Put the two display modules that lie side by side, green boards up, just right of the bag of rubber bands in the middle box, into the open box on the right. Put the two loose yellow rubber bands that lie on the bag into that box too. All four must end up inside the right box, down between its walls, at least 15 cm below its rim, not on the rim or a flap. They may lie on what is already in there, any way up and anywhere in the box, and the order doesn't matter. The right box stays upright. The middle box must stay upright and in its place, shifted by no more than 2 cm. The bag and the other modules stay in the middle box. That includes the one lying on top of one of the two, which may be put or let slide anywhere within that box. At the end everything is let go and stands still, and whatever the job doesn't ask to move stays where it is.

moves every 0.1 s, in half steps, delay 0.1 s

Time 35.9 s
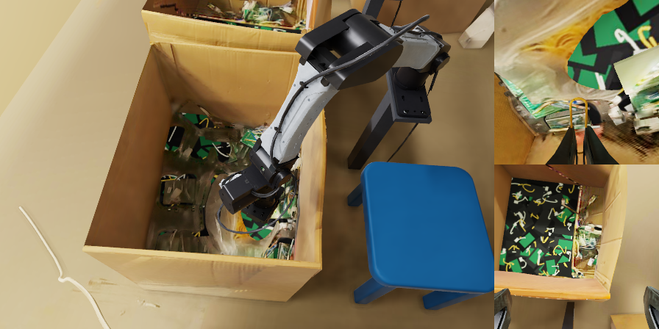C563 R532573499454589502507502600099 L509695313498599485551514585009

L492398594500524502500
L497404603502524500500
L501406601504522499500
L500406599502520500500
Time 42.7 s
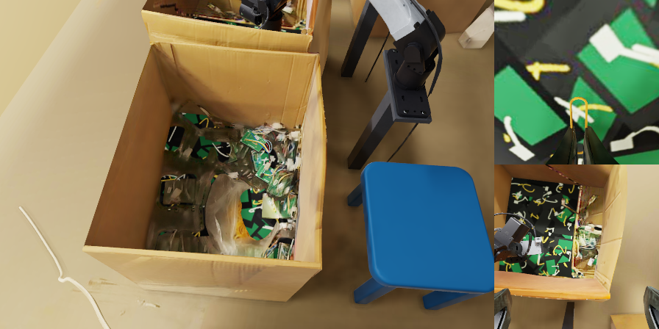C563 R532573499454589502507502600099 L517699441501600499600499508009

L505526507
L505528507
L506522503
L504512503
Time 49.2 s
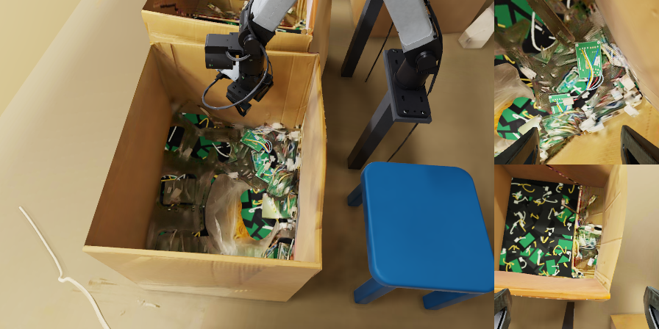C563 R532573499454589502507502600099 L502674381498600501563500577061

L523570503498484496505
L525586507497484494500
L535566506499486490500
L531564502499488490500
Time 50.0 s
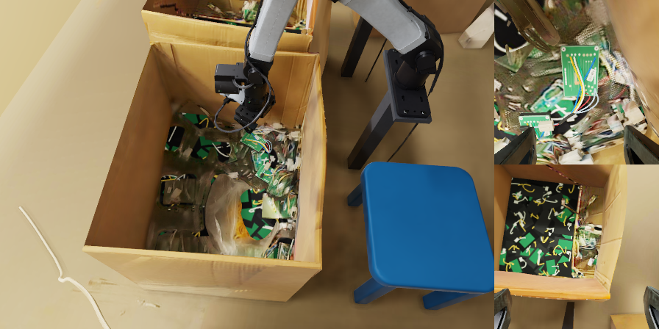C563 R532573499454589502507502600099 L506699384501600501556499583065

L490536497
L490534497
L499532496
L499526496
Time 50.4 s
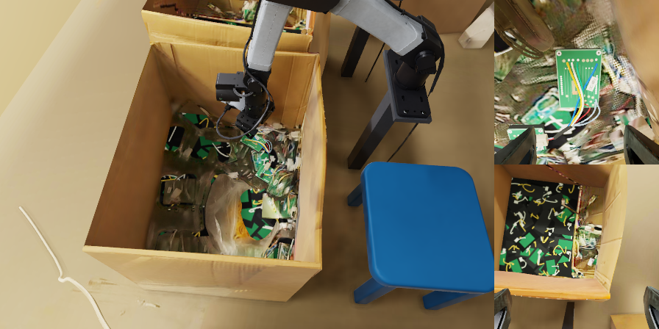C563 R532573499454589502507502600099 L506706384501600501555499584065

L496520497
L496516497
L496516497
L498516496
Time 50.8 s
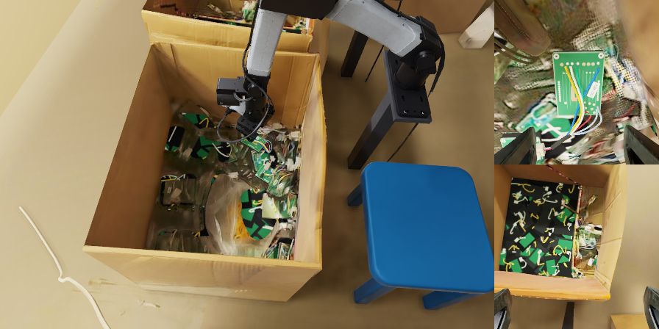C563 R532573499454589502507502600099 L506710384501600501555498584065

L498516496
L498510496
L496504497
L496500497
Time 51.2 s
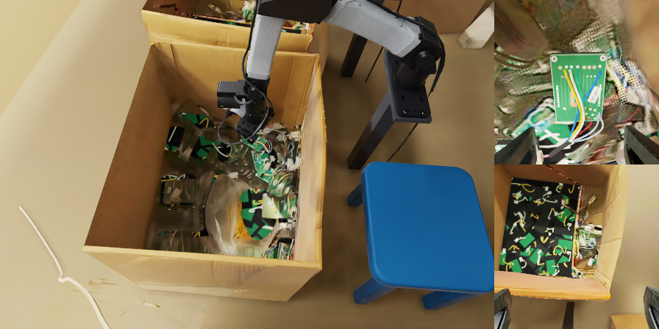C563 R532573499454589502507502600099 L506712384502600501555498584065

L496498497
L498498496
L498498496
L498498496
hold
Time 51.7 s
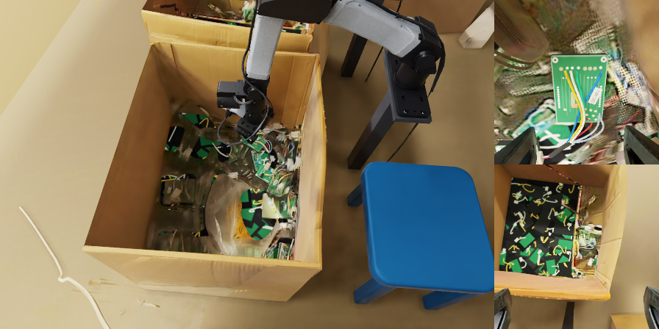C563 R532573499454589502507502600099 L506712384501600501554498584065

hold
L500516498
L502532498498502502500
L506544497
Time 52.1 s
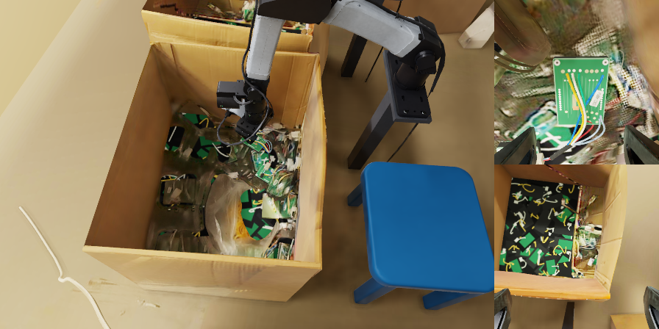C563 R532573499454589502507502600099 L505713384500600501554499584065

L514544496
L510528497
L502522498
L498520498
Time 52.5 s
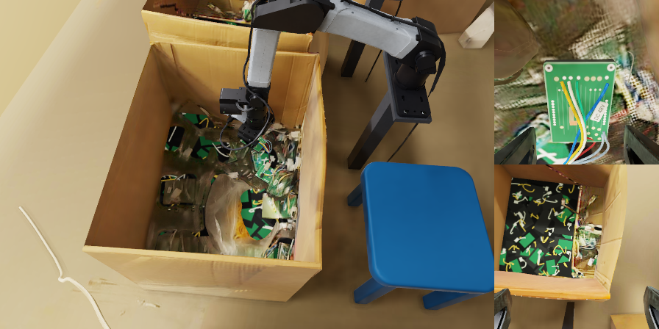C563 R532573499454589502507502600099 L507720384501600501554499584065

L500524498
L506518497
L506516497
L502516498
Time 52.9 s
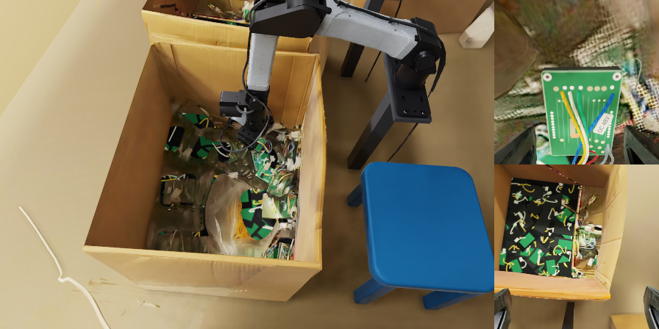C563 R532573499454589502507502600099 L506723384500600501554499584065

L500518498
L504520498
L504516498
L504510498
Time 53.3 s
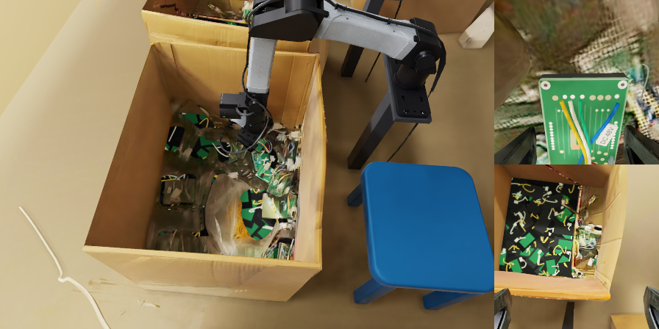C563 R532573499454589502507502600099 L506725384500600501554499584065

L502504498
hold
hold
L502502498
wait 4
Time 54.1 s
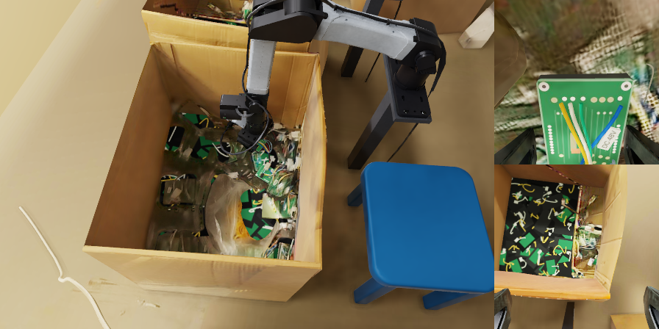C563 R532573499454589502507502600099 L506726384500600500554500584065

L502502500500502500494
L502500500500502500494
L502500500500502500488
L502500500500502500488
L500500500500500500488
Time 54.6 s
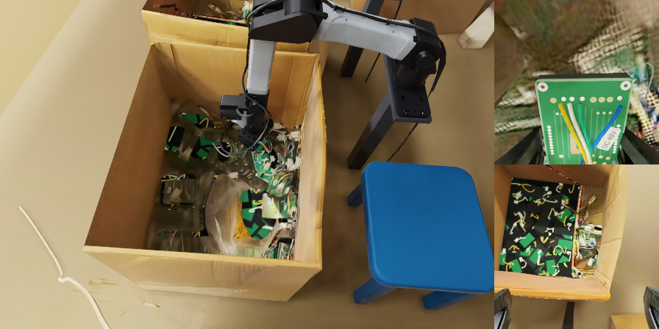C563 R532573499454589502507502600099 L506726384500600500555500584052

L502500500500500500488
L502500500500500500488
L502500500500500500488
L502500500500500500494
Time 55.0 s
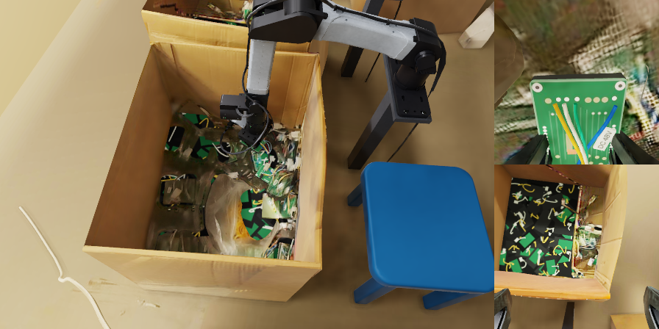C563 R532573499454589502507502600099 L506726384500600500555500583044

L502500500500500500494
L500476500500500500494
L498454500500500500504
L502414498
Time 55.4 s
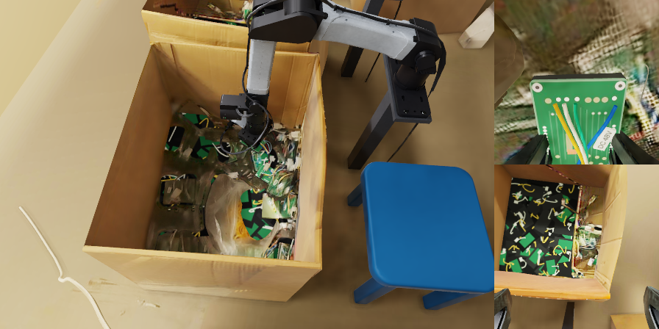C563 R532573499454589502507502600099 L507726384501600500555500583044

L488376498
L465346490501500510500
L455336479502500512500
L465382482501500510500
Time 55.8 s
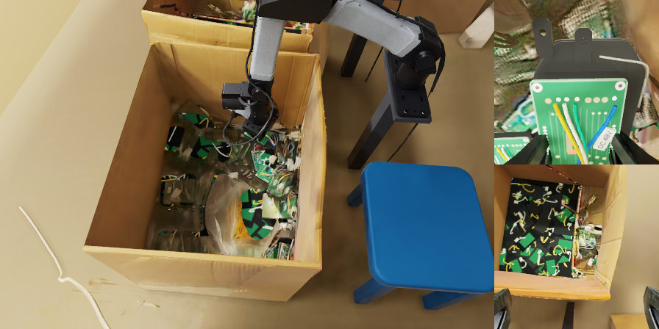C563 R532573499454589502507502600099 L510710383503600500556498583044

L478434485501498508500
L495474489
L503482492
L497482492
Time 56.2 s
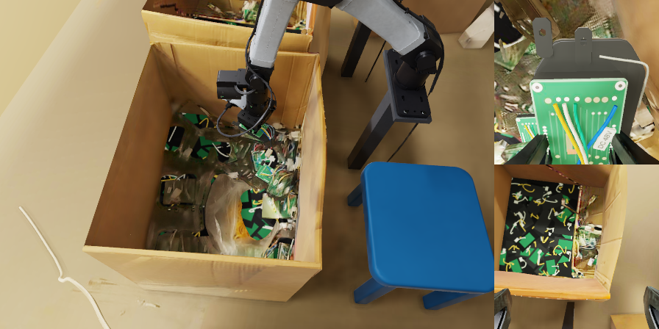C563 R532573499454589502507502600099 L507701382501600500556500583044

L497482492
L493482493
L489482495
L490486499
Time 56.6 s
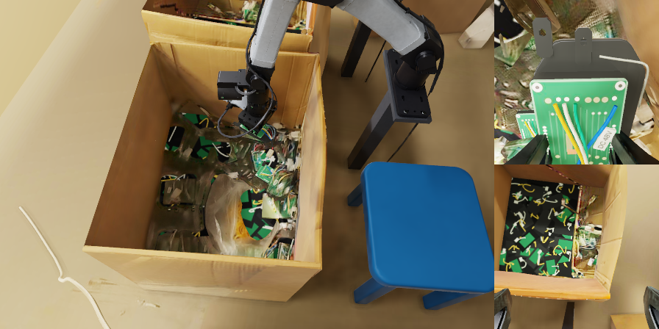C563 R532573499454589502507502600099 L507700381501600500556499583044

L494492501
hold
hold
hold
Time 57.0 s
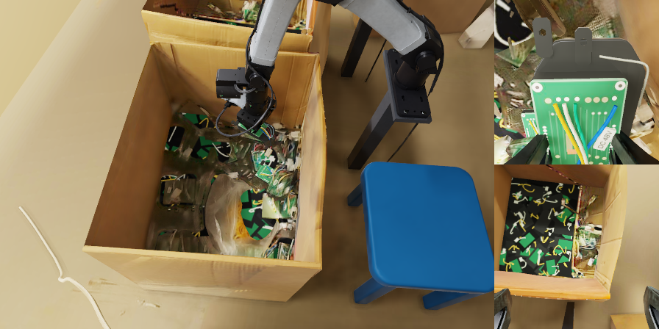C563 R532573499454589502507502600099 L506698381500600500556500583044

L502476500
L500452500
L494414497
L485390494
L482374488501498506500
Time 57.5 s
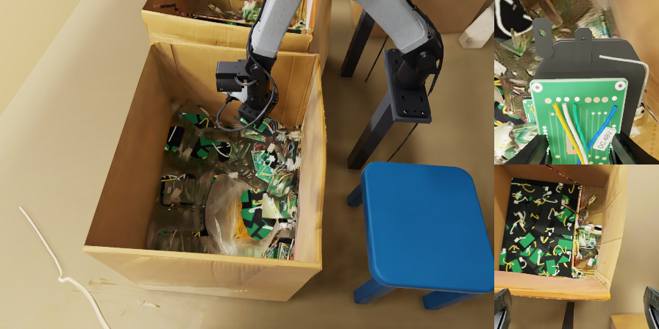C563 R532573499454589502507502600099 L507689381502600500556499583044

L482370486501498506500
L486370484
L480368484499500506500
L466364486499500510500
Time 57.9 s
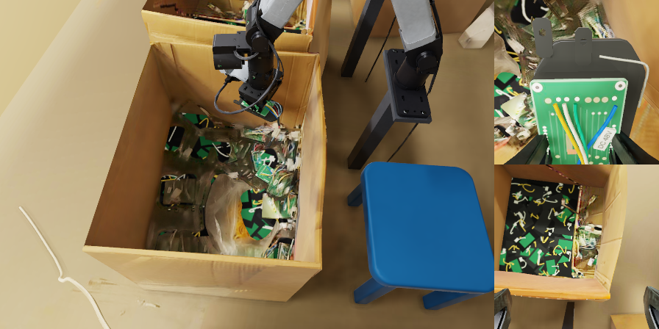C563 R532573499454589502507502600099 L509667378505600500554497584044

L456360485500498512500
L458358487500498514500
L460358489500498512500
L465360506500500512500
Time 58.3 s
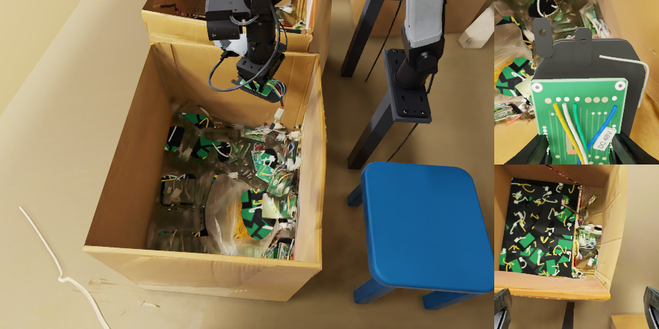C563 R532573499454589502507502600099 L508644376505600500553497584044

L467362524500500512500
L474382562500498512500
L478402598500498512500
L482438611502496512500
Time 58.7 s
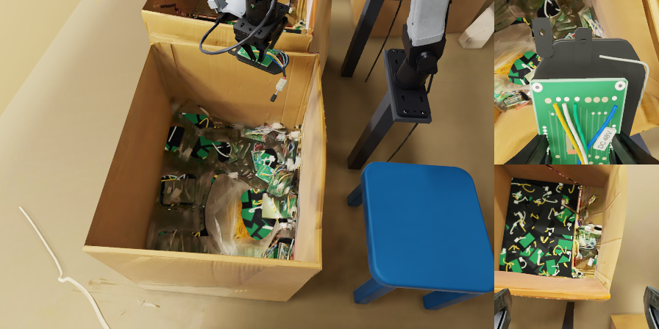C563 R532573499454589502507502600099 L507623380504600499554498584044

L487464604501492510500
L492478596501488506500
L491484570501488506500
L487490572503490506500
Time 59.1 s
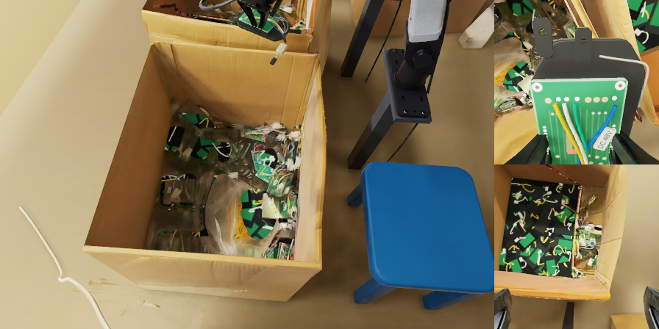C563 R532573499454589502507502600099 L508617396502600499556500583044

L492496580502492504500
L492498596501492504500
L492504580500494502500
L494510577500492498500
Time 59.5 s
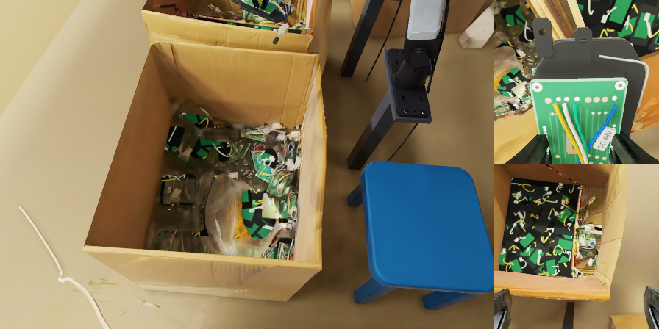C563 R532573499454589502507502600099 L509615408499600500555501583044

L494514581499490496500
L494514596500490498500
L494514579500492500500
L494518577500492500500
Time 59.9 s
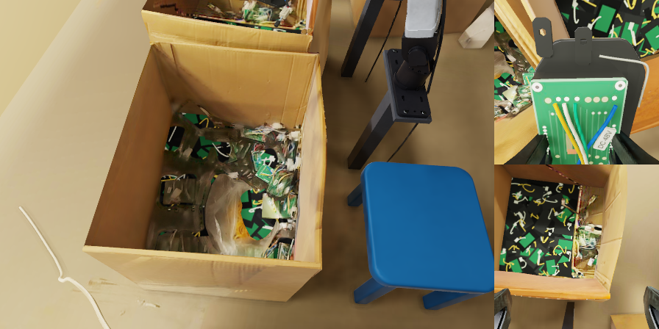C563 R532573499454589502507502600099 L510615419499600499554501584044

L494522583500492498500
L496526597500492498500
L500526579500494498500
L499536575500492498500
